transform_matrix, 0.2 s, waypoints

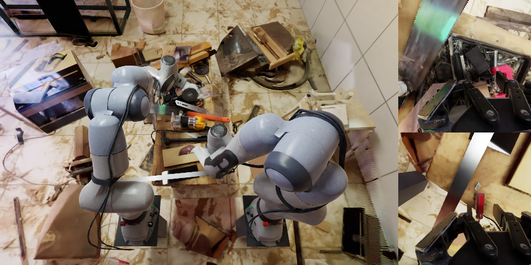R 251 -70 32, 1 -1 -100, 84 54 0, 42. L 695 186 41, 18 8 -98, 91 36 19, 48. Camera -164 11 1118, 48 0 -88, 0 -100 0
right matrix: -0.538 0.843 0.006 0.251 0.843 0.538 -0.011 -0.070 -0.012 -0.001 -1.000 0.032; gripper: 0.042
left matrix: -0.372 0.911 0.177 0.695 0.928 0.364 0.079 0.186 0.007 0.194 -0.981 0.041; gripper: 0.048

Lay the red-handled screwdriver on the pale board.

right matrix: -0.535 0.845 0.003 0.249 0.845 0.535 -0.004 -0.068 -0.005 0.000 -1.000 0.024
left matrix: -0.364 0.914 0.180 0.685 0.932 0.356 0.073 0.181 0.003 0.194 -0.981 0.035; gripper: 0.047
